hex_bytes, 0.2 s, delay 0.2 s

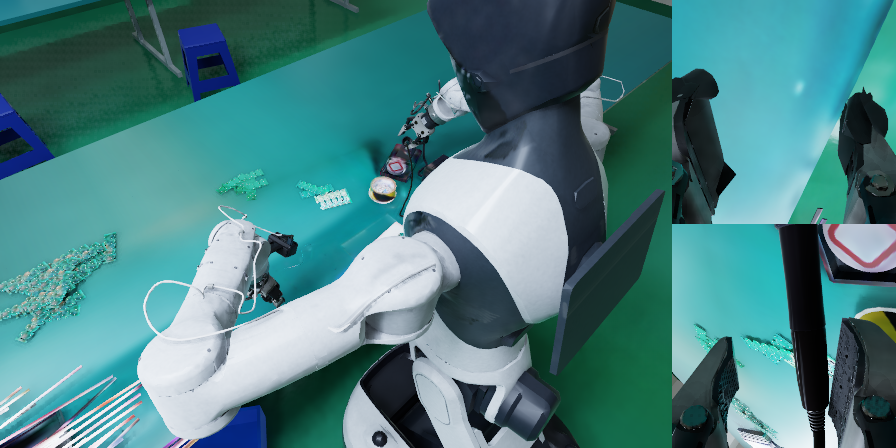R 233 868 1116, -54 82 21, 54 52 -66, 45. L -164 857 501, 10 98 14, 82 0 -57, 52. Camera 999, 0 76 65, 100 0 0

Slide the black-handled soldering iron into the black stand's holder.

7BE7E35FE8008008009F88008008008008008008E6
